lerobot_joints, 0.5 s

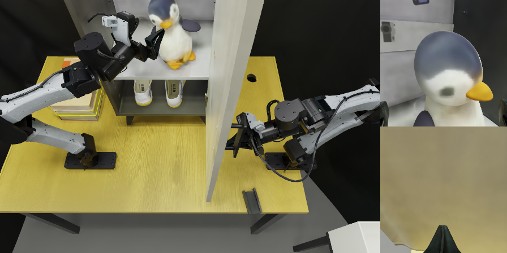R joints 110 46 52 -27 9 4, -76 -109 320, -16 92 -35, 99 17 0, 0. L joints -69 61 72 -3 -34 0, 207 123 497, 82 -56 12, -57 -82 7, 94. Camera -414 0 998, 51 0 -86, 0 -100 0
{"right_j1.pos": 109.9, "right_j2.pos": 46.5, "right_j3.pos": 52.2, "right_j4.pos": -26.5, "right_j5.pos": 9.4, "right_j6.pos": 3.6, "right_grip.pos": 0, "left_j1.pos": -69.2, "left_j2.pos": 61.5, "left_j3.pos": 72.3, "left_j4.pos": -2.9, "left_j5.pos": -34.5, "left_j6.pos": 0.4, "left_grip.pos": 95}

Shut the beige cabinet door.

{"right_j1.pos": 109.3, "right_j2.pos": 47.8, "right_j3.pos": 53.5, "right_j4.pos": -25.9, "right_j5.pos": 8.2, "right_j6.pos": 3.3, "right_grip.pos": 0, "left_j1.pos": -74.1, "left_j2.pos": 57.9, "left_j3.pos": 69.4, "left_j4.pos": -4.5, "left_j5.pos": -39.0, "left_j6.pos": 1.4, "left_grip.pos": 95}
